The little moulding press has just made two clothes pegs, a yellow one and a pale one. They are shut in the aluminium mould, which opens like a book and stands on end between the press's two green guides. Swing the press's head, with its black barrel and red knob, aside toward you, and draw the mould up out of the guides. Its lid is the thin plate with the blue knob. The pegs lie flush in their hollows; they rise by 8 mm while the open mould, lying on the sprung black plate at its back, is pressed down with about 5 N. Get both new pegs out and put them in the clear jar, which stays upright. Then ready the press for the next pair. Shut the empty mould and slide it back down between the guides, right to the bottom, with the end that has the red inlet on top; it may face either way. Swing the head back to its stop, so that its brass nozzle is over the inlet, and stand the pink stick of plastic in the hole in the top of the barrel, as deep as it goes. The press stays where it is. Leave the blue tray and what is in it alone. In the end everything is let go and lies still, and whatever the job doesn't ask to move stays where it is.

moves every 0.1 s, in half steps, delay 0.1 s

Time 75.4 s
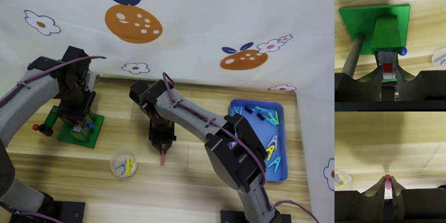C567 R500711304505598483600494495011 L436697317501600502597500476023

R492446515511500511491 L498506494
R492448515511500511491 L498506494
R491450513511500511491 L498506494
R491450513511500511491 L498506494
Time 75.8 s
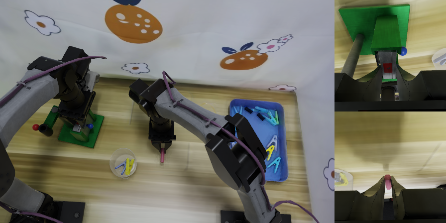C567 R500710304505598483600494495011 L436697317501600502597500476023

R493450512511500511491 L498506494
R493456512511500509491 L498506494
R496468509508500506491 L498506494
R500486506 L498506494
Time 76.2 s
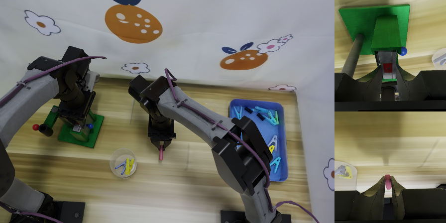C567 R498704305500599488600499494011 L436697317501600502597500476023

R504500501 L498506494
R504502501 L498506494
R502502501 L498506494
R502502501 L498506494
L498506494
L498506494
L498506494
R496496501505496505491 L498506494496502501516
R492488502512492507491 L498506494496502501516
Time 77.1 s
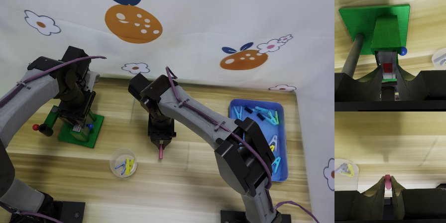C567 R499704305501599488600499495011 L436697317501600502597500475024

R490472503522484513491 L498504494496500501515
R485464500532478518491 L501494504
R484460496536474519491 L502466506
R488462495536474517491 L502436508
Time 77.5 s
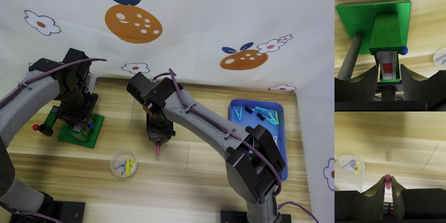C567 R494696308487599507599512505011 L435696314499600498597500475038

R493472496530476512491 L501412518507500496500
R495480495527478509491 L499402525513500494500
R496486495525480508491 L493402521513498494500
R495486495525480508491 L468416519513498494462
